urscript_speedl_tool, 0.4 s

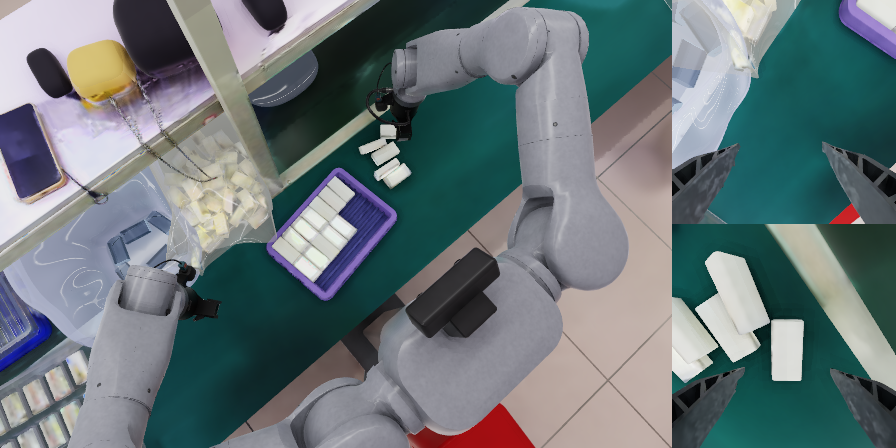R 170 1038 522, 0 100 0, -3 0 100, 82. L -306 957 41, 0 100 0, 98 0 -19, 81. Camera 1089, 0 97 23, 100 0 0

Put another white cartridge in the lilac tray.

speedl(in_tool([-0.002, -0.002, 0.019, 0.00, 0.00, -0.02]), a=5) # right
rq_move(95) # right
speedl(in_tool([0.000, 0.000, 0.000, 0.00, 0.00, 0.00]), a=5) # left
rq_move(1) # left
